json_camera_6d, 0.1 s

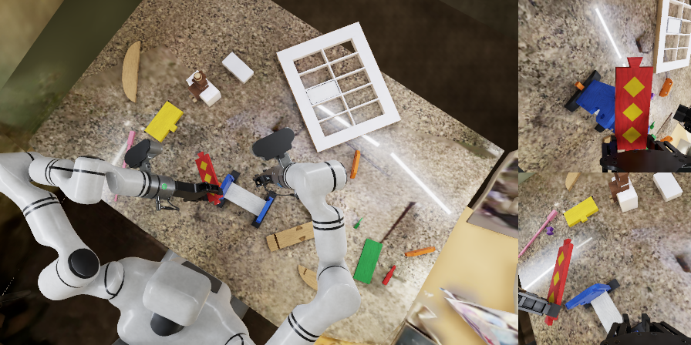R 9 7 957, -33 0 94, 84 -45 29, 22. L -127 59 953, 61 16 77, 77 -35 -54, 47. Camera 1163, 1 -11 -99
{"right": {"position": [0.009, 0.007, 0.957], "rotation": [-0.424, -0.894, -0.147, 0.844, -0.449, 0.294], "gripper": 0.022}, "left": {"position": [-0.127, 0.059, 0.953], "rotation": [-0.184, -0.923, 0.338, 0.767, -0.350, -0.538], "gripper": 0.047}}

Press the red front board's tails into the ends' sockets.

{"right": {"position": [0.016, -0.001, 0.939], "rotation": [-0.330, -0.924, -0.193, 0.861, -0.378, 0.341], "gripper": 0.021}, "left": {"position": [-0.095, 0.055, 0.949], "rotation": [-0.101, -0.952, 0.290, 0.730, -0.269, -0.629], "gripper": 0.003}}
